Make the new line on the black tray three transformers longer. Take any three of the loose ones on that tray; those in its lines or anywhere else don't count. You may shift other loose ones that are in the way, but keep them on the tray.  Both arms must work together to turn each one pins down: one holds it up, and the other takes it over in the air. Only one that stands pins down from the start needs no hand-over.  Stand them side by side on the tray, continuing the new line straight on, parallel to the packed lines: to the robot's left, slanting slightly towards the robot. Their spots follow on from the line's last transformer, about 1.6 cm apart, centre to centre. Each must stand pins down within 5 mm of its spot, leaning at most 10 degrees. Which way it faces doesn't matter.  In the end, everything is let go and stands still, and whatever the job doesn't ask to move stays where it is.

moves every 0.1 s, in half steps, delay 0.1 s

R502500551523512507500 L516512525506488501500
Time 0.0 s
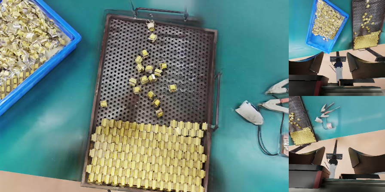C573 R595614256512588545595503469087 L429616310515590541595498467087

R503500602545524514500 L532524553509476504500
R489520632558530527500 L570552565508474505500
R471528644563530536500 L597572571506474506500
R451528638566526541500 L617588561508474505500
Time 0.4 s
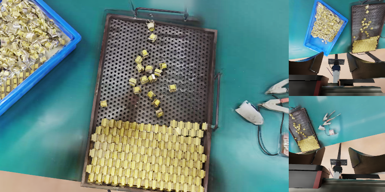C573 R596622267511584553590514459087 L437621315512590543596500472087

R442518632570524546500 L622590553512470504500
R434508616571522548500 L626588538517470501500
R429500604570520550500 L631584530522468500500
R420494587568514554500 L633588515525470498500
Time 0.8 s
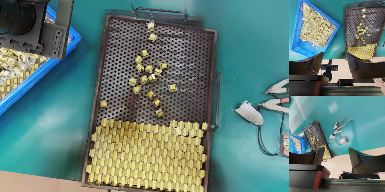C573 R588637281502574568577542452087 L458637319507590544597504477087

R414490574565510558500 L634590502526470496500
R408484554562506560500 L631590486528470492500
R405478537560502561500 L629588475531470490500
R402498503545498556500 L623586459534472486500
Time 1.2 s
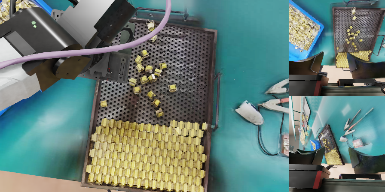C573 R575649287490559580557569456087 L480653315504586551599505484087

R403518474533496552500 L620586450536474482500
R431496480527494535500 L599590428529484486500
R460466500526494519500 L582594410525492491500
R482436521529496508500 L548562441518492495500
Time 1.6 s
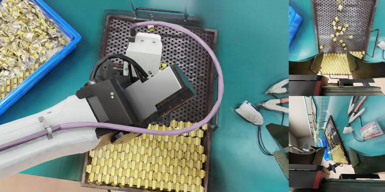C573 R563660281479551583537583458087 L499669301506580560599503487087

R486440519525494503500 L523530481514490496500
R486452511520494502500 L504502514513488494500
R485458507515494502500 L492496521511488498500
R485460507514494500500 L487500517508490502500
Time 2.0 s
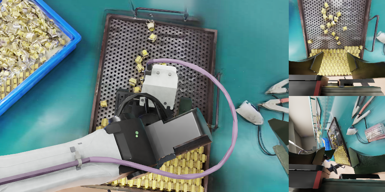C573 R563657283479546586536586463087 L505674294509577563599500486087

R484462505514494500500 L485502514507492503500
R484462505514494500500 L485502514507492503500
R487462506514494500500 L485502514507492503500
R489462505514494500500 L483502514506492506500
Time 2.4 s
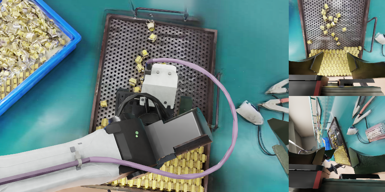C573 R563657283479546586536586463087 L506674294509577564599499487087

R489462505514494500500 L483502514506492506500
R489462505514494500500 L483502514506492506500
R489462505514494500500 L483502514506494506500
R489462505514494500500 L484502512506494506500
R490468506512494500500 L484504512506494506500
R492478505509496499500 L484502512506494506500
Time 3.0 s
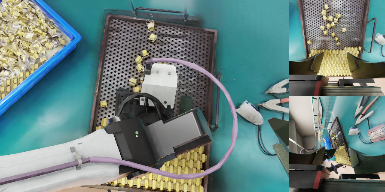C573 R562654283478543587536587466087 L506674294509576564599499487087

R493488504 L483502514506494506500
R496490505 L484504512506494506500
R498492504 L484504512506494506500
R499492503 L483502514506494506500
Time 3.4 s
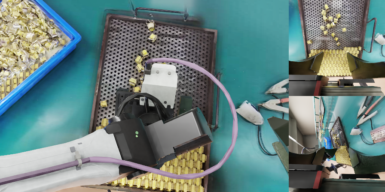C573 R561653283477542588536588468087 L506674294509576564599499487087

R499492503 L484502512506494506500
R499492503 L483504511506494506500
R499492503 L484502512506494506500
R499494503 L483504514506494506500
R499494503 L483504511506494506500
R499494503 L484502512506494506500
R499494503 L483520492472482501460
R499494503 L486536471438470496460
R499494503 L503530482409450487460
R499494503 L512516490393436481482
